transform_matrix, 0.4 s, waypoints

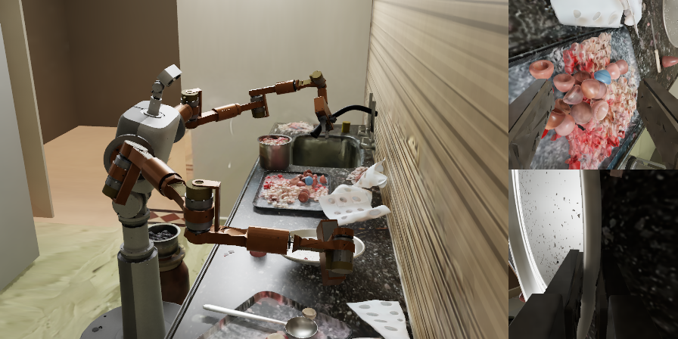R 602 -483 95, -11 71 -69, 14 -68 -72, 5. L 628 442 212, 7 -79 -61, -33 -59 73, 38. Camera 539 -1711 817, -10 93 -34, 99 11 0
right matrix: 0.983 0.141 -0.115 0.602 0.180 -0.677 0.714 -0.483 0.023 -0.723 -0.691 0.095; gripper: 0.005
left matrix: 0.940 -0.333 0.072 0.628 -0.148 -0.592 -0.792 0.442 0.306 0.734 -0.606 0.212; gripper: 0.038

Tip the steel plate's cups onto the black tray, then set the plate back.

right matrix: 0.979 0.175 -0.107 0.603 0.205 -0.798 0.566 -0.511 0.014 -0.576 -0.817 0.051; gripper: 0.000
left matrix: 0.940 -0.334 0.073 0.628 -0.149 -0.592 -0.792 0.442 0.308 0.734 -0.606 0.212
